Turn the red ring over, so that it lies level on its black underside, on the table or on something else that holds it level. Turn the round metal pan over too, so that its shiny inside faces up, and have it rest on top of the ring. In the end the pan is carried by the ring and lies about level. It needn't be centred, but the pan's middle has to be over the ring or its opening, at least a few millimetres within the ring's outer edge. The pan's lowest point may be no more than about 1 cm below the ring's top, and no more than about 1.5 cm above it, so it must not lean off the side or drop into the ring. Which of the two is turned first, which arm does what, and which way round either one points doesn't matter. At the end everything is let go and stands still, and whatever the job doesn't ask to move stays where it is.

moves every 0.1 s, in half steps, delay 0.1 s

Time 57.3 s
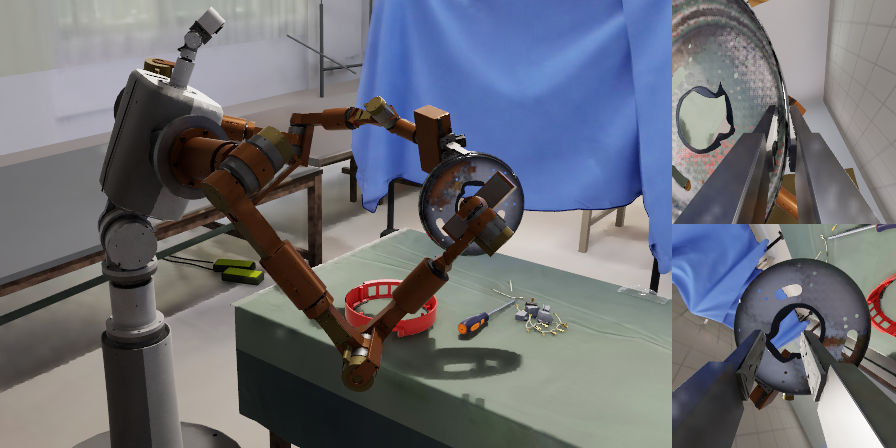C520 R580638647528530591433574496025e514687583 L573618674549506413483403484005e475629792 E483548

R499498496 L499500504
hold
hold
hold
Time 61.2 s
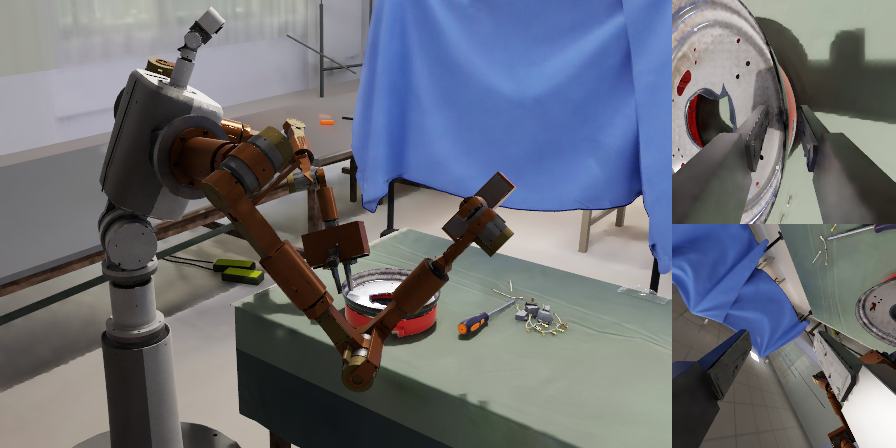C520 R579638646528530591433574496055e514686582 L506709693521586454409534524030e468637808 E483548

R500500500498500500520
hold
hold
hold
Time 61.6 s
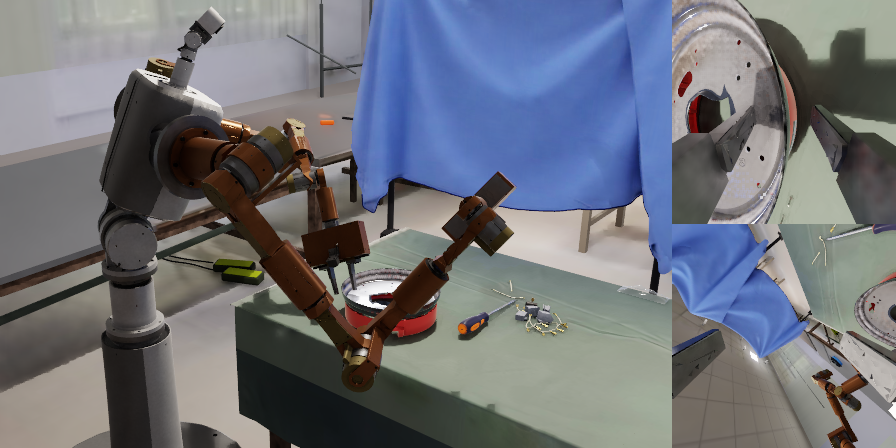C520 R579638646528531591433574496085e514686582 L506709693521586454409535524040e468637808 E483548

hold
L500494500
L500488500
L500480502
L497474504
L499478504
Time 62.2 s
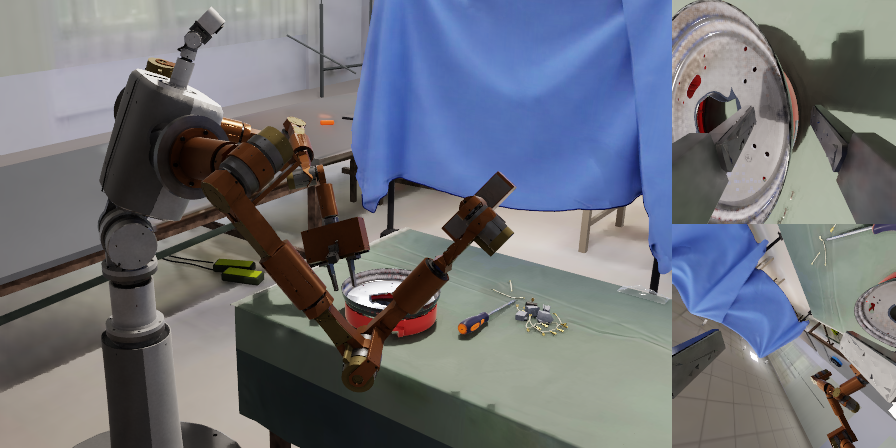C520 R579638646528531591433574495085e514686582 L506706693521586453409535524040e469636808 E483548

L499480504500500500540
L499478504502500500540
L499478504500500500523
L500480502
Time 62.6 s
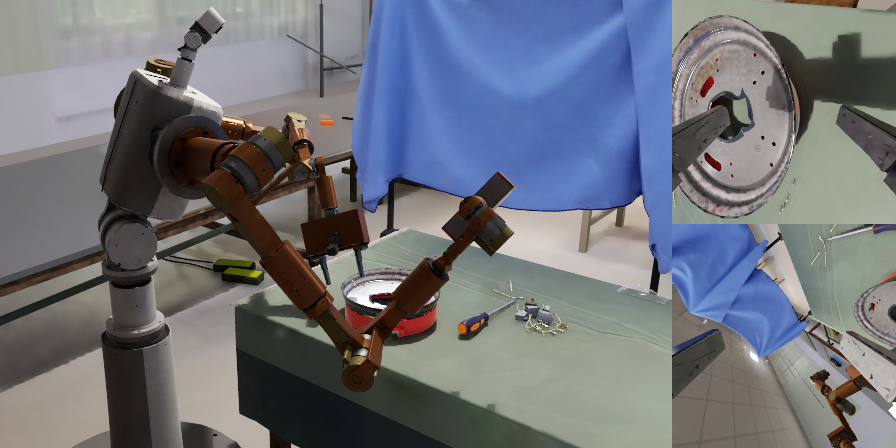C520 R579638646528531591433574495085e514686582 L505701694521586454409535524081e470633809 E483548

L499482504
L500490502
L500492502
L498488502
